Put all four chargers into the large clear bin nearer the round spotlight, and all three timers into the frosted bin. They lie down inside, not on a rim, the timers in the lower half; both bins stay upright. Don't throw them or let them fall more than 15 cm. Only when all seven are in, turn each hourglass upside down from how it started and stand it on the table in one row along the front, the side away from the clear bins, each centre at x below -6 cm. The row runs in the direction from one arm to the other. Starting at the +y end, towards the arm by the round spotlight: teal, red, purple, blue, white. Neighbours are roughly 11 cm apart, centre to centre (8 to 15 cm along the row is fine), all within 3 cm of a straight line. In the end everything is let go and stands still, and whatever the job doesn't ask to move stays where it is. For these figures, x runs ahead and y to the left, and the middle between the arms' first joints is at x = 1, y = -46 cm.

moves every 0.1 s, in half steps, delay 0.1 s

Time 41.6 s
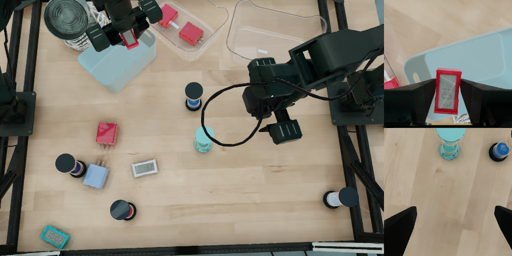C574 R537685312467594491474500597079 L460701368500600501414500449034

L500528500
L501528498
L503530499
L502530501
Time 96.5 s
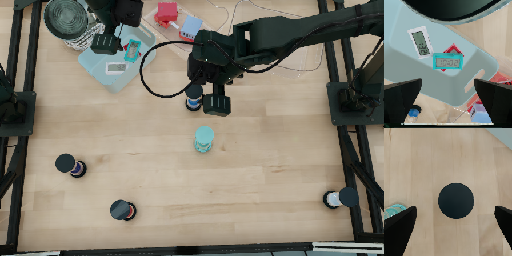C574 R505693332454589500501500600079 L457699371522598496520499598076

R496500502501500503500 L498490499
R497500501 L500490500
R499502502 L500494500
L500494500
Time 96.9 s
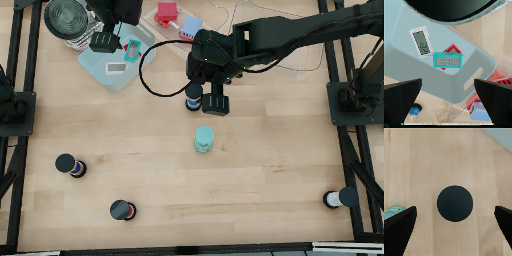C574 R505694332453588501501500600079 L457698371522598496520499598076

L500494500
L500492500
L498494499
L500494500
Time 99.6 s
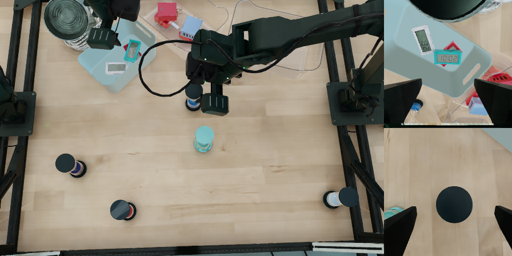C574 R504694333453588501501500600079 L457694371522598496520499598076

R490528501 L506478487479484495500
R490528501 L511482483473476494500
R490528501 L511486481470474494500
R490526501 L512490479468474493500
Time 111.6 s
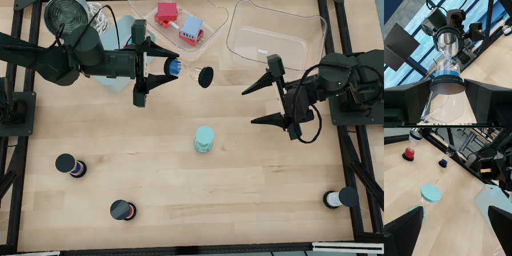C574 R531680314408533481466450580065 L494672335600507499494571430046

R506506494496498499514
R506506494496498499514
R506504494497500498509
R506502499497500498500
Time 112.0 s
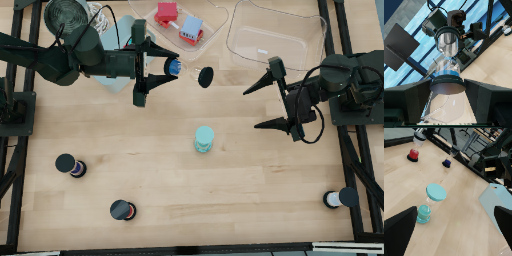C574 R533681312408533479464453581078 L494672335600507499494571430046

R504500498
R504502498496500499500
R505504496
R503502499496500499500
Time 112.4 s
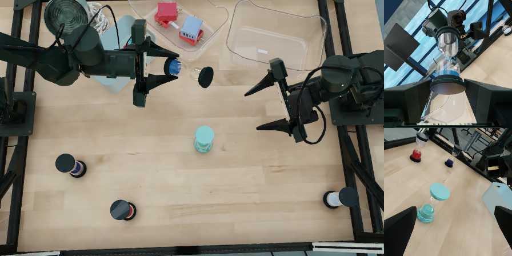C574 R534681312409534478464455582079 L494672335600507499494571430046

R504504498
R504504498497500498500
R504502498
R504500498496498499500
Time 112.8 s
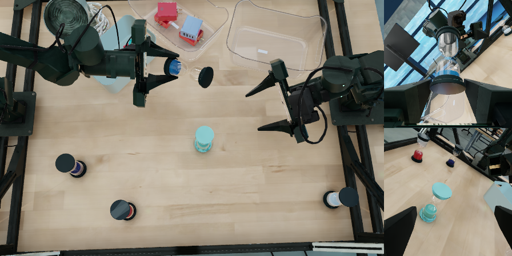C574 R534682311409534477463457582079 L494672335600507499494571430046

R504502498
R504504498
R504504498497500498500
R503502499
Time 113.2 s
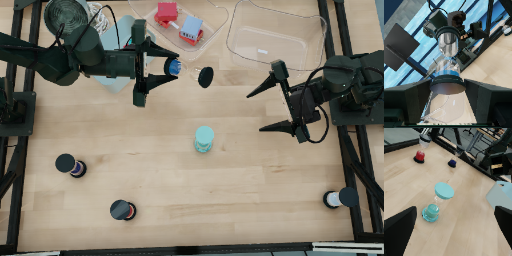C574 R535682311409534476462459583079 L494672335600507499494571430046

hold
hold
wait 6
L501500498502500501490
L511504495505500503490
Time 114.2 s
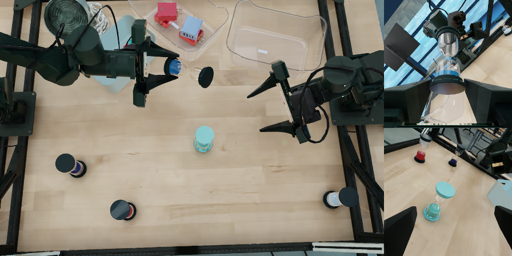C574 R536683311409535476462460583079 L494672334600508499494571430046

L522506493512500508490
L532508485519502511490
L539514481524504514490
L547518474529504517490
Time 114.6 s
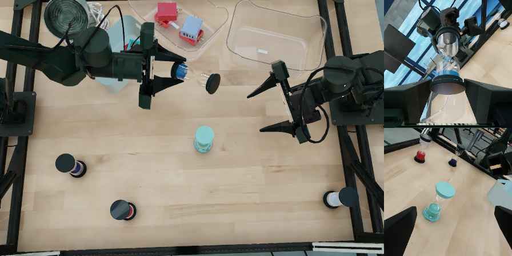C574 R536683311409535476462460583079 L499673332599514498488577437046

L551520467535506519490
L553522461540508522490
L555524455545512523490
L552526448550514526490
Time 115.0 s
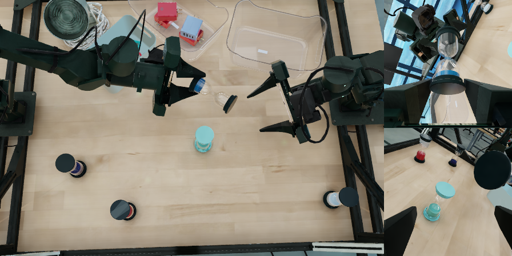C574 R536683311409535476462460583079 L508677327597526498476586456046

L549526441554518527490
L541528436556520528490
L536528432559524527490
L526526429560528529490
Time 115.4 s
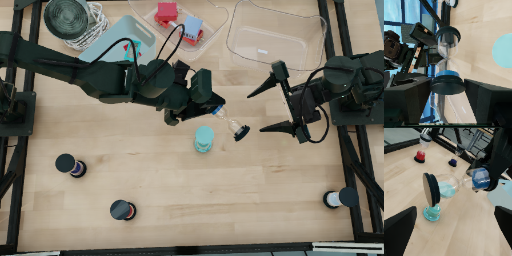C574 R536683311409535476462460583079 L517683315590544498456589493046

L519524429561532527490
L511520426561534527490
L504518430560534526490
L495516432560536526490
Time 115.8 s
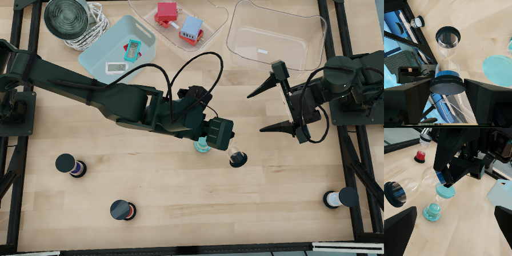C574 R536683311409535476462460583079 L521689299578563502443569545046

L490512436556538523490
L486512442554538524490
L481508449549536521490
L478506454544534520490
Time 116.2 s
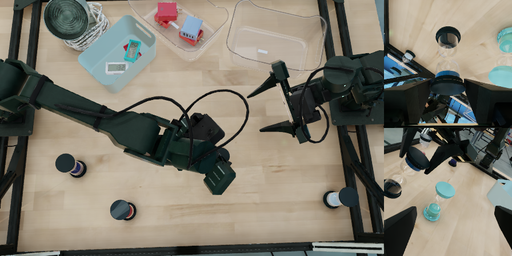C574 R536683311409535476462460583079 L519691286567573509451535580046

L479504459539530517490
L481502468533526515490
L485500473527522511490
L488500482519516508490
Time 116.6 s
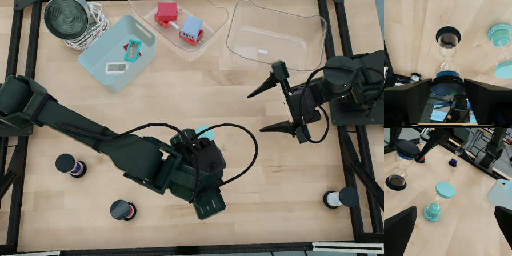C574 R536683311409535476462460583079 L515692279561578515467508594046

L492500490511510505490
L498500499505502503490
hold
hold
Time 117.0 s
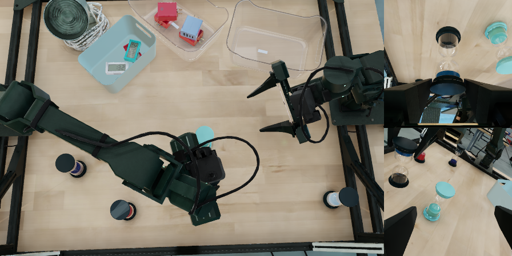C574 R536683311409535476462460583079 L514692277559579516473500596046

hold
hold
hold
L499496497
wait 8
L502514501
L502526501
L500532500
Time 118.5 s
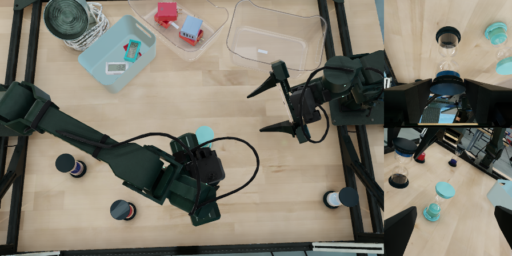C574 R536683311409535476462460583079 L514692277559579517472500596046

L498532499
L500530500
L499532497
L501528498
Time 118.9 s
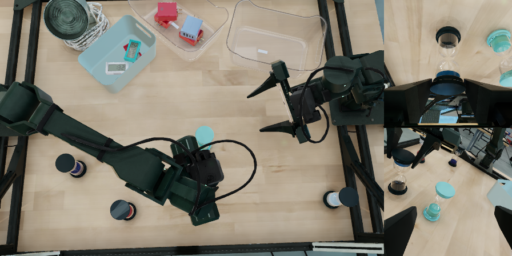C574 R536683311409535476462460583079 L514699277559579517472500596046

L502522501
L500518500
L499510502
L498506499
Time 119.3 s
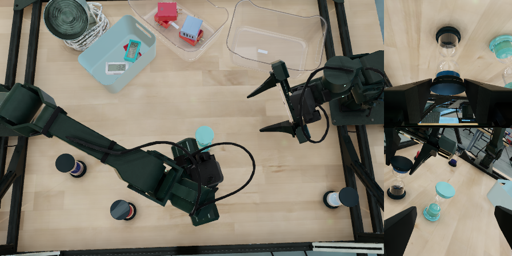C574 R536683311409535476462460583079 L514703277559579517472500596046

L500504500500500500518
L500500500500500500518
L498502499500502500516
hold
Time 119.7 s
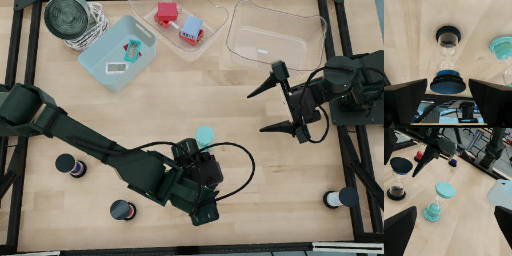C574 R536683311409535476462460583079 L514703277559579517472500596061

hold
hold
hold
L493490500500500500518
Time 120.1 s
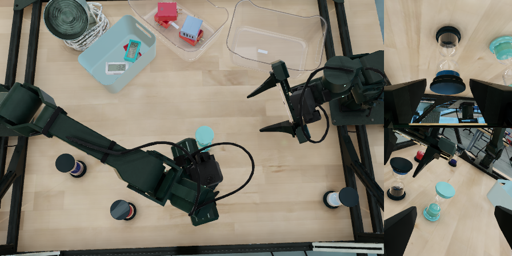C574 R536683311409535476462460583079 L514703277560579517472501596062

L488478497500500500518
L486474496500500500511
L487474498
L487472498
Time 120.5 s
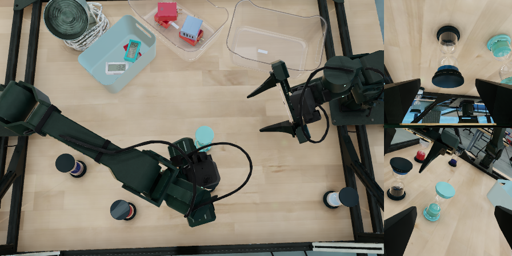C574 R536683311409535476462460583079 L512700276559579516473500596080

L486472500
L483474496
L488480497
L494490501
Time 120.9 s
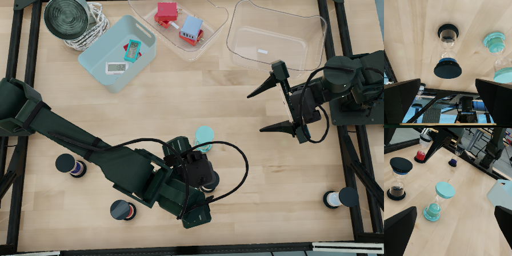C574 R536683311409535476462460583079 L509694275560579516473500596080

hold
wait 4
R501500496503496499500
R502506487508490496500
R505514472517482490500
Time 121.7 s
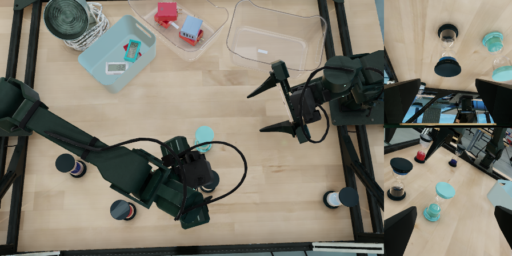C574 R535682311409535476462460583079 L509693275560579517473500596080

R507520457526474483500
R514524444532464481500
R523530434536454478500
R532530427540446476500
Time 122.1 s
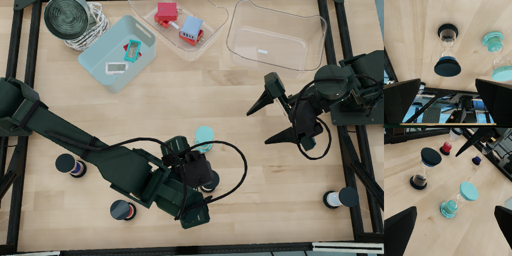C574 R538687301421550465440452564079 L509693275560579517473500596080

R541534424543438476500
R554532423543430476500
R566532424541426475500
R576526430538422475500
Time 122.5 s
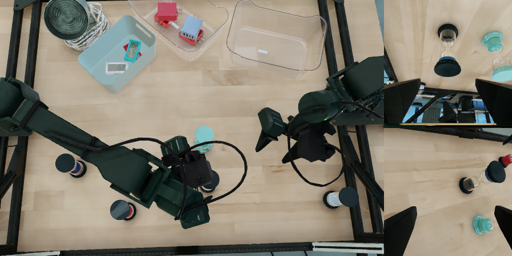C574 R547693286451574453413453516079 L509693275560579517473500596080

R583522438534420475500
R587516445531420475500
R591510450527420475500
R590502459521424476500
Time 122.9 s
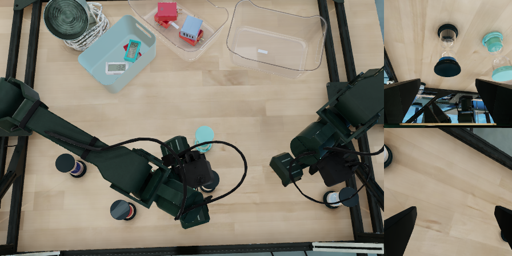C574 R564696273493589456414472458079 L509693275559579517473500596080

R588498470518428476500
R581494477516436477500
R573490481510442478500
R562490486506452480500
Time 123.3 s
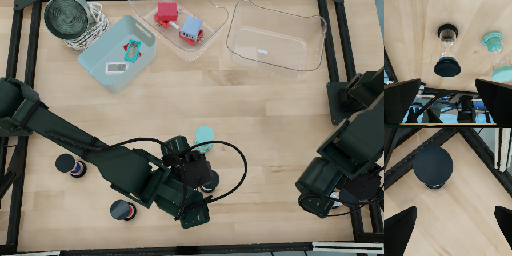C574 R581696267526592471441492420079 L509693275560579517473500596080

R550492490507462483500
R535492495506472487500
R521494497503484492500
R508498498501494496500
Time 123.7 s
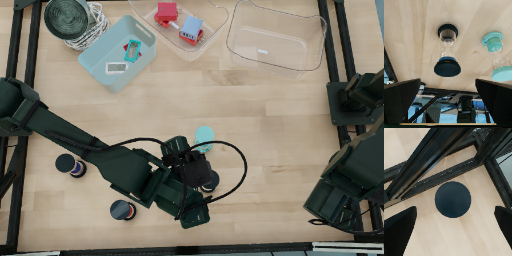C574 R590694265542589483462500408079 L509693275560579517473500596080

hold
hold
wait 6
R506512499 L501486498
R507522497 L501474498503502499500
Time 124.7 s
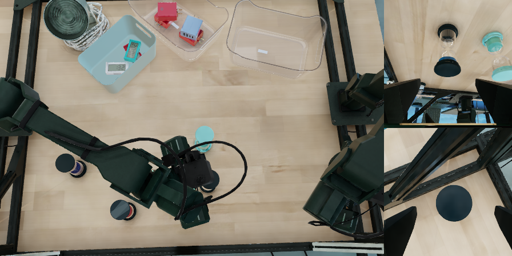C574 R590694264544588484463501407079 L509693275560579517473500596080

R509528497 L502470501
R509528497 L502474501
R508524496 L503472499503502499500
R508524496 L507474500514510493500
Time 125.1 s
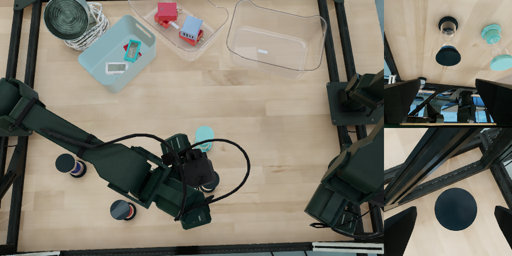C574 R592699264543589483464500407079 L510687275560578517473500596080

R508524496 L512476501525518488500
R508522496 L516480498530522484500
R506518494 L520478499530522484500
R504510498500500500460 L524480497530522484500
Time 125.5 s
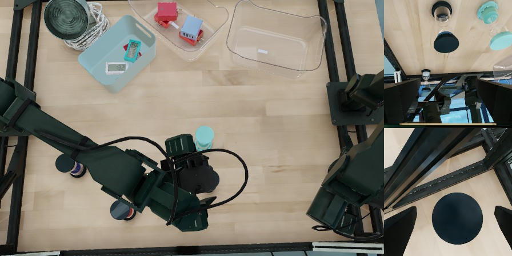C574 R594703263543589483464500407079 L512683275567571520483488598080

R502504501500500500460 L526484498532522485500
R500500500500502500460 L526486498532522485500
R500498500500500500460 L525486495530522484500
R500500500500500500460 L528488495530522484500
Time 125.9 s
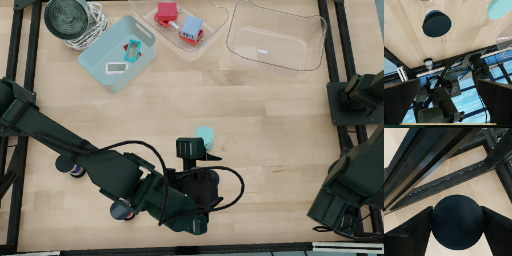C574 R594705263543589484463501407046 L518679274579557522498467594080

R498498499499500502460 L528488495528522483500
R496488499499500502460 L528492495530522484500
R494478506501500503490 L528494495530522484500
R488472504492500516490 L528492495531522482500
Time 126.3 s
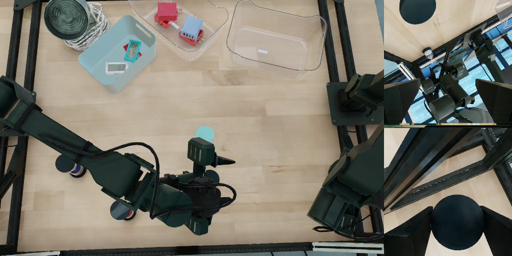C574 R594703263543589483463500407046 L523676272588543518508448585080

R485474504483500529490 L529496496530522484500
R489486502488500521490 L518498498520512492500
R489486505488500521490 L517498497518512491500
R487480505484500528490 L522496493523518487500
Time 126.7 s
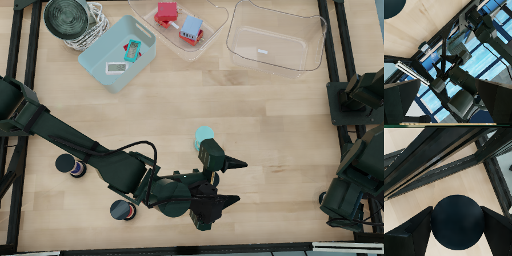C574 R591699264530592476465488407046 L528675272594532513512434574080

R491486503488500521490 L517500497520514492500
R487484501487500523490 L517500497520514492500
R484480506483500529490 L522498493523518487500
R488484504488500521490 L517498497518514491500
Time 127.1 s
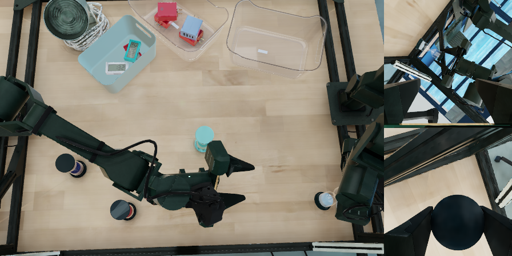C574 R589695265514593467468473409046 L532674271597524507514423562080

R489484505488500521490 L517500497518512491500
R486480507484500528490 L522498496523516487500
R489486505488500521490 L518498498519512489500
R487486505488500521490 L517500497518514491500
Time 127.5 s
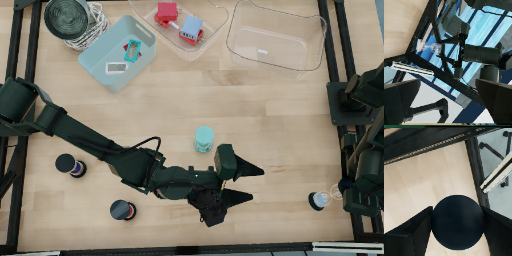C574 R586692266499591459474460412046 L536673270599515499514414549080

R487478505482500527490 L522498493523518487500
R489486505487500520490 L518500495518514491500
R487486505488500521490 L517498497520512492500
R483480508484500528490 L521496495523516487500
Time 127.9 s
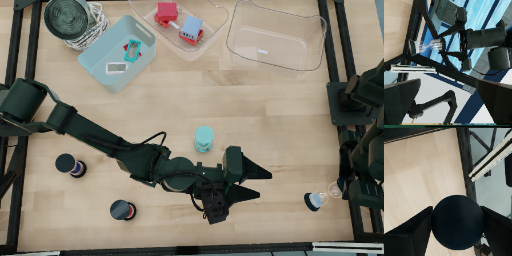C574 R584689267486586450481448416046 L540673269599510491512408536080

R487484505488502521490 L516500494519514489500
R488486507489502524490 L518500495519514489500
R487480505484500528490 L522498493522516488500
R488486507488500521490 L517498497518512491500
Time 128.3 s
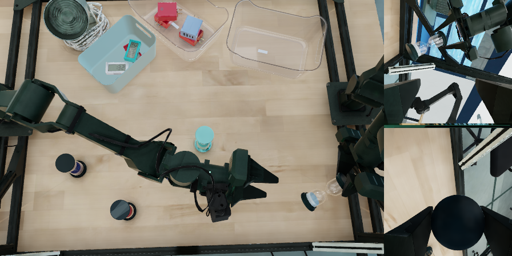C574 R581686268472577443491439422046 L543673267598504481508403522080

R488486507489500519490 L516500498517512492500
R488484507487500523490 L518498495518514491500
R487484505487500523490 L518498495521514490500
R488484504488500521490 L512500496514510493500
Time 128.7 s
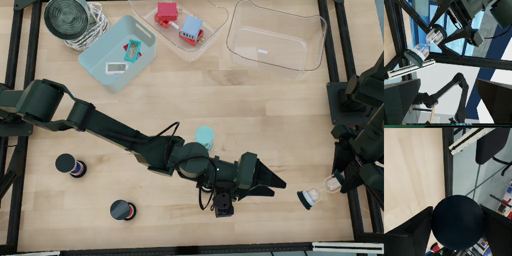C574 R579683269461567436502432427046 L547672267596501471503400508080

R489484505488500518490 L509500497511508495500
R491486506489500519490 L507500497508506496500
R492488504492500516490 L507500500508504496500
R492490504493500514490 L503502499
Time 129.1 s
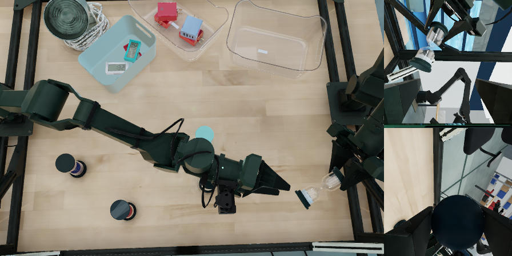C574 R577680270454556432511427432046 L549672266594499467500400501080

R492490504491500513490
R492492504492500512490 L500504500
R492490504492502512490
R496492502495500511490
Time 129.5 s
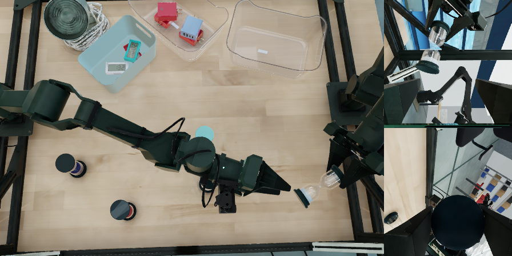C574 R576678271449548429518425437046 L549672266594499466499400500080

R496492502495500511490
R496492502496500507490
R496496502496500507490
R496496502496500507490
